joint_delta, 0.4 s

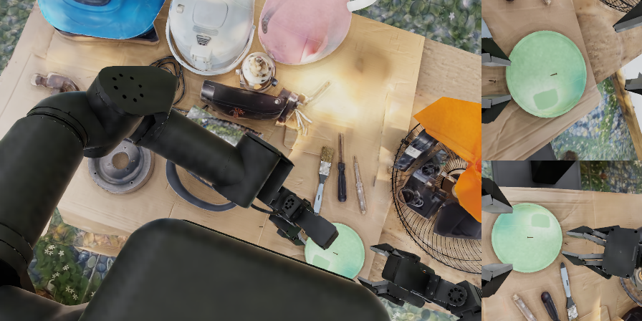R joints 45 -58 1 -120 6 11 49, 182 -265 109, 4 52 -85, 100 -9 0, 61. L joints 123 169 61 -86 38 21 -13, 205 -128 34, -20 -55 -81, -94 35 -1, 35. Camera 158 17 942, 17 6 -98, 34 -94 0

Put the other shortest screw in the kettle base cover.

R500500500500500500500501 L508502499514493493497474
